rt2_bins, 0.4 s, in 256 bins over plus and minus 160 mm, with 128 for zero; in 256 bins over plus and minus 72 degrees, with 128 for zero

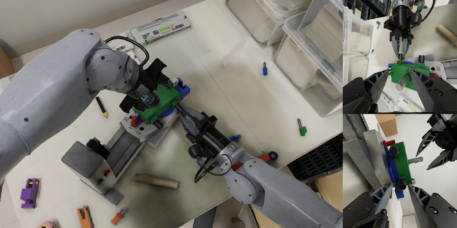R 428 -177 101, 98 22 1, 5 -25 97, 35. L 464 -129 177, -4 -53 -85, -24 83 -50, 49. Camera 117 23 809, 41 -21 -89, -47 -89 0

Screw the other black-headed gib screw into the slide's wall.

0 127 128 127 108 124 128 158 128 128 128 128 128 128 102
